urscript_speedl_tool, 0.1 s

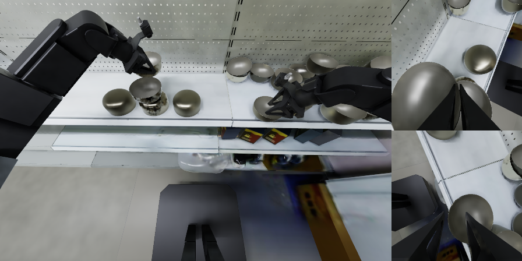R 277 332 284, -40 86 32, 42 -14 90, 40. L -160 264 404, 50 80 34, 42 12 -90, 8. Base. Camera 428, 0 87 49, 100 0 0

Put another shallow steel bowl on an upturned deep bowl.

speedl(in_tool([0.000, 0.001, -0.004, 0.00, 0.00, 0.00]), a=5) # right
rq_move(147) # right
speedl(in_tool([-0.090, 0.024, -0.072, -0.06, 0.03, 0.09]), a=5) # left
rq_move(255) # left
set_base([0.000, 0.000, -0.01])
